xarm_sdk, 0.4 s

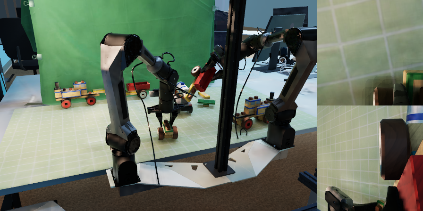R 283 -143 217, 37 70 -62, 0 -66 -75, 52. L 191 85 60, 25 -9 -96, -21 -98 4, 31. Camera -689 424 499, 88 -31 -36, -33 -94 0
right.set_servo_cartesian([282.6, -143.1, 217.1, -129.5, -14.0, -16.5])
right.set_gripper_position(441)
left.set_servo_cartesian([190.8, 85.1, 60.0, 177.8, -15.0, -11.5])
left.set_gripper_position(263)

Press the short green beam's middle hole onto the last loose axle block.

right.set_servo_cartesian([278.9, -140.3, 197.9, -132.9, 4.1, -25.9])
right.set_gripper_position(340)
left.set_servo_cartesian([189.6, 86.3, 58.5, 178.0, -14.9, -11.6])
left.set_gripper_position(165)
